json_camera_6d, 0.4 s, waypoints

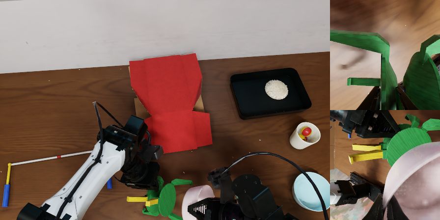R 67 238 637, -74 10 67, 67 21 71, 5. L -31 222 764, 45 65 62, 84 -7 -54, 14. Camera 896, -1 -47 -88
{"right": {"position": [0.067, 0.238, 0.637], "rotation": [0.068, -0.972, 0.223, 0.674, 0.210, 0.708], "gripper": 0.005}, "left": {"position": [-0.031, 0.222, 0.764], "rotation": [0.307, -0.761, 0.572, 0.838, -0.068, -0.541], "gripper": 0.014}}

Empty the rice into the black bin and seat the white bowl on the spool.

{"right": {"position": [0.066, 0.231, 0.626], "rotation": [0.084, -0.976, 0.202, 0.654, 0.207, 0.727], "gripper": 0.000}, "left": {"position": [-0.031, 0.222, 0.763], "rotation": [0.308, -0.761, 0.571, 0.838, -0.067, -0.542], "gripper": 0.000}}
